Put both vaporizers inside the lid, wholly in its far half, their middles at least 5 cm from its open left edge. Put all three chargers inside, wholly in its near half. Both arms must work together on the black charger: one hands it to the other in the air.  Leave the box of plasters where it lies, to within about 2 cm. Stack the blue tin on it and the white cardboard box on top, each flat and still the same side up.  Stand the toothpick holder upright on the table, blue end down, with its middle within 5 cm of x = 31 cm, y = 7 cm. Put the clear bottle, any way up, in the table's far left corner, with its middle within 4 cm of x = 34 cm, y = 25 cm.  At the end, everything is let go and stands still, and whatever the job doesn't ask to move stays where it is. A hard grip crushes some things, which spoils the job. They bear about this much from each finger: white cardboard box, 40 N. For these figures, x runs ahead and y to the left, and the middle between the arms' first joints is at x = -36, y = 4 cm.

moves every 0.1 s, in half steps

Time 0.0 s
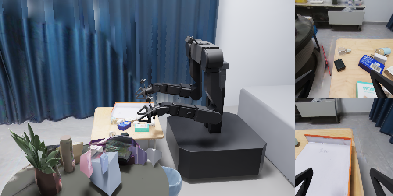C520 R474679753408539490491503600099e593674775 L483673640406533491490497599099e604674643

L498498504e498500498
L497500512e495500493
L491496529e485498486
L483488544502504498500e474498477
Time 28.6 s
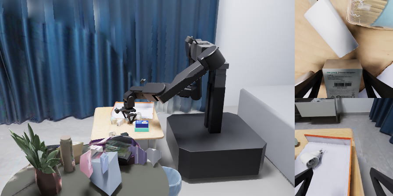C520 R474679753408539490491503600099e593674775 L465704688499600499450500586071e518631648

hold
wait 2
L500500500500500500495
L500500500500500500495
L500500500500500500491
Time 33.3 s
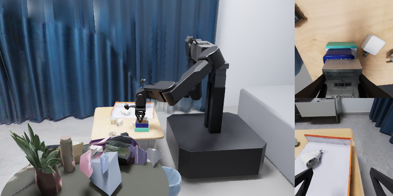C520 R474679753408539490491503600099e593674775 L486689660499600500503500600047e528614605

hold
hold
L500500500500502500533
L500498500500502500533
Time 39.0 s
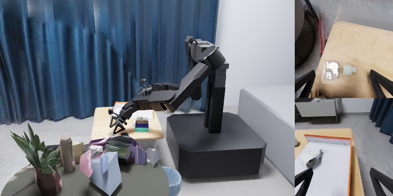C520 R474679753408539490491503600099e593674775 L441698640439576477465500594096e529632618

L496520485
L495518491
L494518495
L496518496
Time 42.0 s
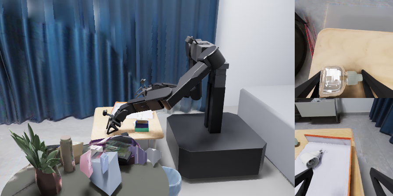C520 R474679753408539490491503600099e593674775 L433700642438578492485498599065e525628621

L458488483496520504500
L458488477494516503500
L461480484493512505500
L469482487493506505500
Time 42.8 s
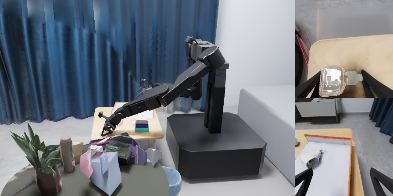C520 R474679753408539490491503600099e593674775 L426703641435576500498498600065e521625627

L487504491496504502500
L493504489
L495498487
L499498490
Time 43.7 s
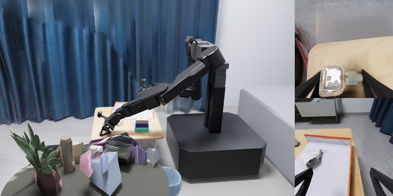C520 R474679753408539490491503600099e593674775 L424703641435576501501500600065e520624629

L499498492
L499498494
L499498494
L498498496
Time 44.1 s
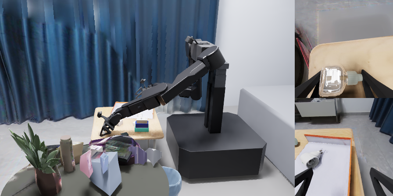C520 R474679753408539490491503600099e593674775 L424703640435576500500500600065e519624629

hold
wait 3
R497498492500498500500e496500500
R489494467498490500500e482500502
R479486429494480499500e461500504
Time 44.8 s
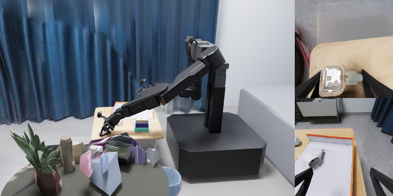C520 R474679749409539486487504599099e591674775 L424703640435576500500500600065e519624629

R467476390492468501500e435500505
R464468365494458501500e415498509
R472468346496450500500e402492512
R482466331500444500500e388484510
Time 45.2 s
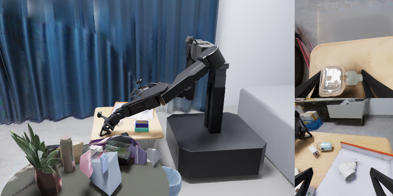C520 R468672721418537457458510590099e575673776 L424703640435576500500500600065e519624629

R499466325506440499500e378476509
R516474329510436497500e372466509
R535484341516432498500e370454508
R547502364526434499500e368442508
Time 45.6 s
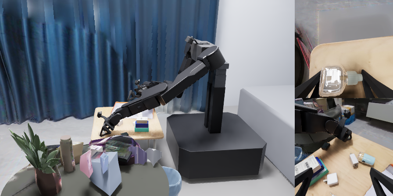C520 R474665686446542427421506561099e550666776 L424703640435576500500500600065e519624629

R554518391534436498500e372432509
R557536420541438496500e377422505
R549548455546446499500e385412506
R539562490550452499500e393406507
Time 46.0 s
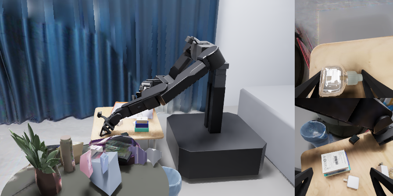C520 R488671669481563425403498522099e527651777 L424703640435576500500500600065e519624629

R528568523552456500500e405402508
R509568551556464500500e417400505
R492562574556472500500e429400507
R479552584552478502500e439404506
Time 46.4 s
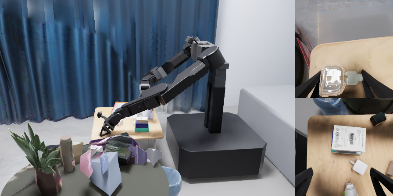C520 R492682677500586449400496494099e511633777 L424703640435576500500500600065e519624629

R470546593548484501500e451410507
R464536595542490500500e461420508
R462524592538494502500e471430507
R463516581532498501500e479442508
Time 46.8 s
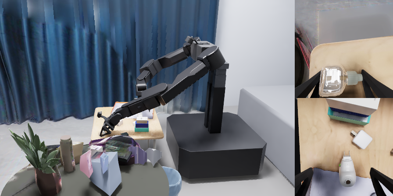C520 R488688693504597474401500484099e503618777 L424703640435576500500500600065e519624629

R469508561522498500500e485456504
R478506540514500501500e492474503
R485502525508502501500e497488506
R493502513
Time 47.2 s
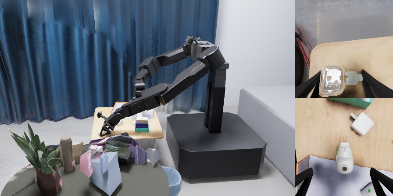C520 R486688699504598482402501482099e502614777 L424703640435576500500500600065e519624629

R493500509
R493500509
R493500509
R493500507
R493500507
R493500505
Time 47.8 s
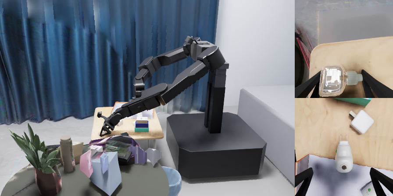C520 R485689699504598483401501483099e502613778 L424703640435576500500500600065e519624629

R496500504
hold
hold
hold
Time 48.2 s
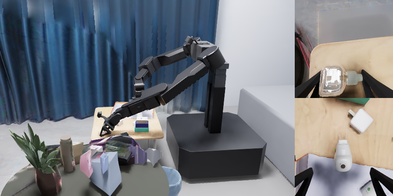C520 R485689700504598483401501483099e502613778 L424703640435576500500500600065e519624629

R500500500500500500477 L502500500500500500531
R500500500500500500477 L502500500500500500531
R500500500500500500487 L499498506500500500522
L497498508
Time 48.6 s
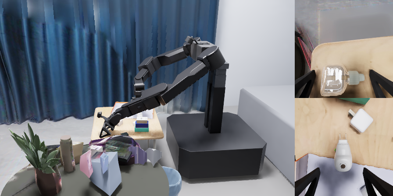C520 R485689700504598483401501483074e502613778 L424703639435576499499501600095e520624629

L497498508
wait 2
R498506500 L514474503
R496514500 L528450503
R496518502500498502500 L529434513504508504500
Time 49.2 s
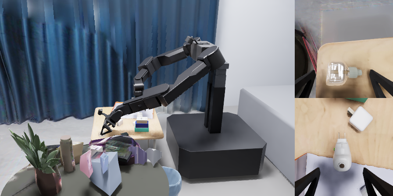C520 R484690701504598483401501483074e502613778 L427696638436576496497502600096e522623622

R500530496 L523448510504508502500
R507536493 L514458524504508500500
R507536495 L504464519
R515536490 L493470505
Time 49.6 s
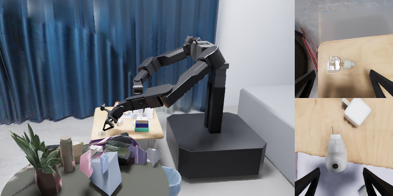C520 R481694702502599483401499484074e502614777 L430691641436577500500501600096e525621615

R516530484 L483472494
R514524483 L475470489
R514522485 L475474491
R513524487 L479480490
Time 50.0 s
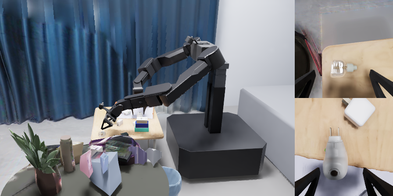C520 R481697702502599483401499484074e502616776 L428688639436577499500501600096e524619615

R516524486 L480482502
R516524486 L477478506
R513518487 L481480506
R513514487 L488484501
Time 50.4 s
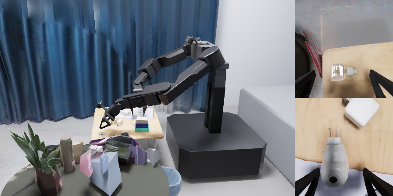C520 R481699702502599484401499484074e502617775 L425687639436577499500501600096e523618617

R513510487 L492488501
R516510486 L492490503
R513506487 L492490503
R507502495 L492490503
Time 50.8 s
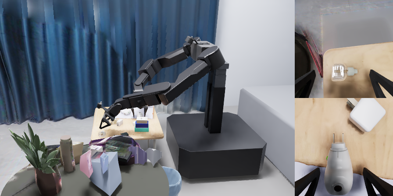C520 R483700700503599483401500483074e503618774 L425687639436577499500501600096e522618617

L493490505
L496492504
hold
hold
hold
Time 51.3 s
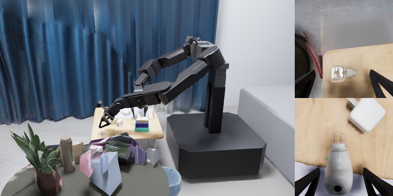C520 R483700700503599483401500483074e503618774 L425686640435576499500501600096e522618617

R500500500500500500460 L500500502502500500460
R500500500500500500460 L500500502502500500460
R500500500500500500460 L500500500500500502471
R500500500500500500460 L500500498500500500492
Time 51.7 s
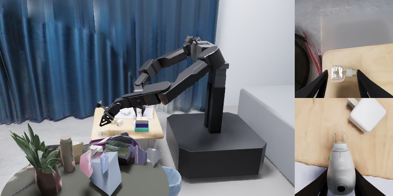C520 R483700700503599483401500483038e503618774 L425686640435576500500501600051e522618617

R500500500500500500462
R500500500500500500462
R500500500500500500462
hold
R498472502 L521500496502494496500
R495444506500502500490 L539500496503490490500
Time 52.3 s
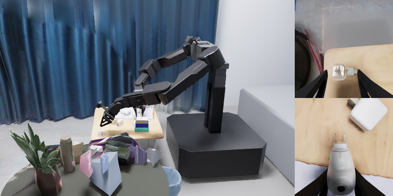C520 R484699700504599485401501483038e503617775 L426685639437578497496501600052e523618616

R488428515496504500490 L552500506507494487500
R467420531496506504490 L557504498510490485500
R452434551498508504490 L559510492510486483500
R456450558498508502490 L563516497508486479500
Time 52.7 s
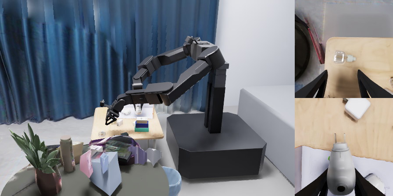C520 R481689707504599484401502486038e502612781 L435683639446584496487496599052e525617611

R457464560498508502490 L560516500508486479500
R455468562498508504490 L556512500508486481500
R451472563498510504490 L559514494506486481500
R449476567498512502490 L559514492506484481500
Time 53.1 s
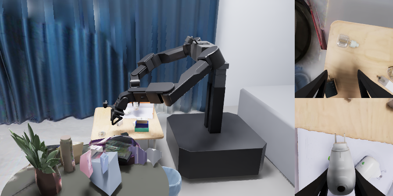C520 R476686718504599484401502488038e504608789 L444683639458591494474495597052e527617609

R446482569500512502490 L559516494506484481500
R442484572500514504490 L557514496504484480500
R442488572500514504490 L561514494504484480500
R442490574500514504490 L561514492504484482500
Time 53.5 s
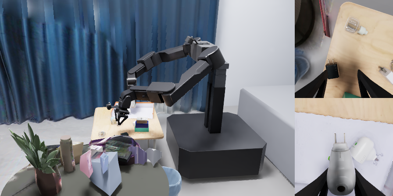C520 R469687730504598483400503493038e505606794 L453683638471595492461496592052e528617607

R440496576500514504490 L559518490502484482500
R440500576502514504490 L559524492502486482500
R449498561502512504490 L547524495501492488500
R456506554500512504490 L539530494501496490500
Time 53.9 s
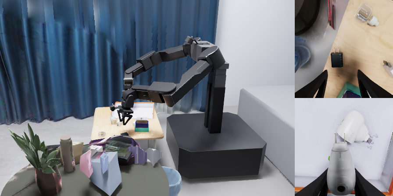C520 R462690740502598483400502498038e506605796 L459683638478597491453497588052e529617606

R461514548500510504490 L535532492501496490500
R462520550502510502490 L531530489499494490500
R475510531500508500490 L525526491499496494500
R484514518502506500490 L521530492e512522499
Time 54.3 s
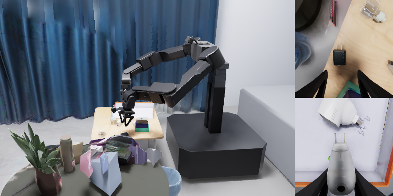C520 R457692748500599483400500503038e506606796 L462685637481598490451499587052e529618606

R493520505 L519536494
R496524502 L519538496501498494500
R496522500 L515530494501496494500
R494516501 L511526493501496494500
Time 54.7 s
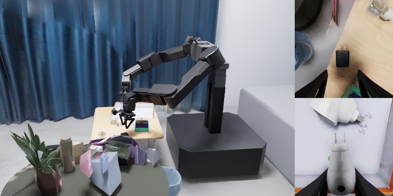C520 R456696749500599483400500503038e506607795 L463688636482598489450500587052e530620606

R494514503500504500490 L512528499
R496514504 L512528503
R498516502 L514530503
R496514500 L514528501
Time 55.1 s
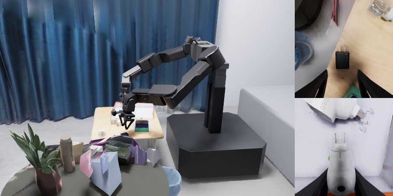C520 R456699749500599483400501504038e506609793 L462690636483598489450501587052e530620607

R496506498 L516524502
L514522501
L514520503
L514520503
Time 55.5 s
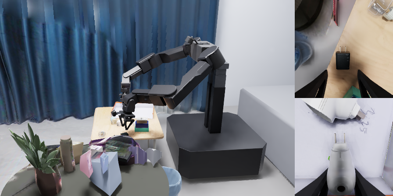C520 R456700749500599483400501504038e505609793 L463691636483598489450501587052e530621607

L514520503
L512516501
L504506498
L500502500
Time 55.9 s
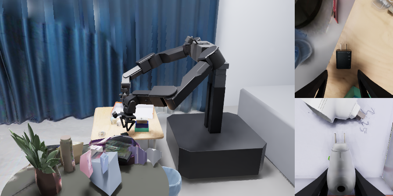C520 R456700749500599483400501504038e505609793 L464693636484598490450501586052e531622607

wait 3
R500500500500500502523 L500500500500500500505
R500500500500500502523 L500500500500500500505
R504500500500498500521
R502500502500498500506
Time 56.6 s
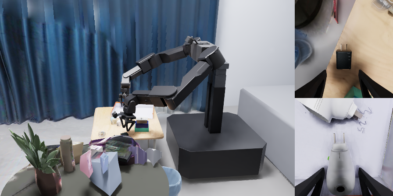C520 R455700749499599483400500505059e505609793 L464693636484598490450501586056e531622607

hold
hold
hold
R499470506 L498516502
R499448506 L496528502
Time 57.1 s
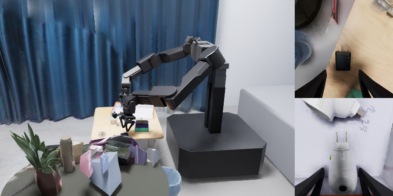C520 R457699750500599485400501504059e505608793 L463694636483598490450501587056e530622608

R500440500 L500536502
R490452503 L502524498
R492458497 L501518494
R499464492 L496516496
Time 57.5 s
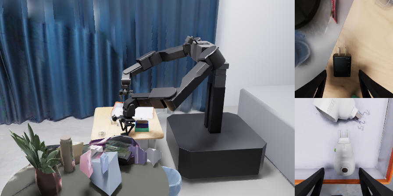C520 R457692750500599485400501504059e506605797 L463699636484598490450501587056e530625610

R495460493 L500518498
R492462497 L502518500
R494466497 L500514498
R494470497 L498512496
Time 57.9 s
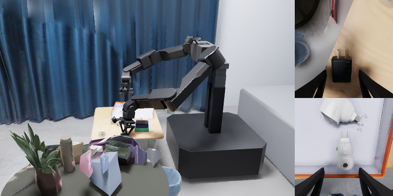C520 R457688750500599485400501504059e506603798 L463701636484598490450501587056e530626611

R494470497 L500512498
R492470497 L502512498
R494472497 L502512500
R494478497 L500508500
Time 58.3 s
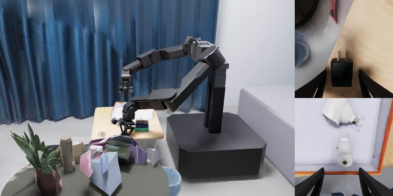C520 R457685749500599485400501504059e506602799 L463703636484598490450501586056e530627612

R494484497
R494486499
R494486499
R494486499
R494486499
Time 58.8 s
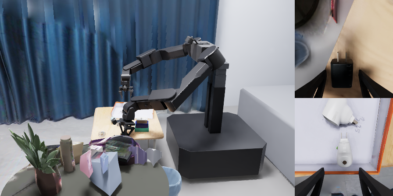C520 R456684749500599484400501504059e506601799 L463704636484598490450501586056e530627612

R496490502
R498494500
hold
hold
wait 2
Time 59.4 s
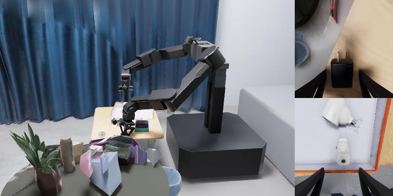C520 R456683749500599483400500504059e507601800 L463704636484598490450501586056e530627612

R500500500500500500487 L500500500502502500460
R500500500500500500487 L500498500502502500460
R500500500500502500492 L502498496500500500460
L500498496500500500468
